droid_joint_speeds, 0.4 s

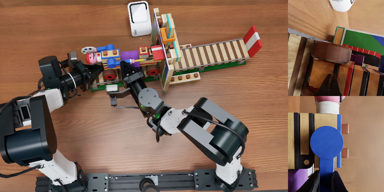R joints 49 115 43 70 21 -87, 379 84 174, 89 46 1, 0 -3 100, 13. L joints 12 106 43 20 60 -59, 395 172 109, 52 -79 -32, 28 -19 94, 0. Camera 22 33 910, 31 -2 -95, -3 -100 1

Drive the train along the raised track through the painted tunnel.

[0.00, -0.01, 0.01, -0.01, 0.01, 0.00, 0.94, 0.06, -0.01, 0.04, -0.17, 0.05, 0.11, 1.00]
